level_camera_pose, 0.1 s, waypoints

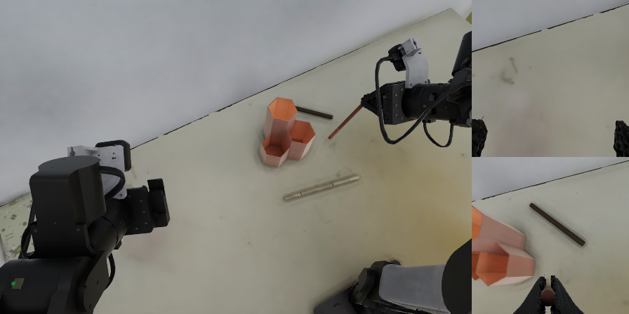R 252 534 359, -50 72 49, 86 34 38, 6. L -164 506 171, 2 76 64, 99 -10 8, 89. Camera 700, 0 91 41, 100 0 0
R563633340450572549586534538006 L459627293502576564599490508089

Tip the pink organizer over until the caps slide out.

R565633340456572553589529535000 L470633302523561576597488480088
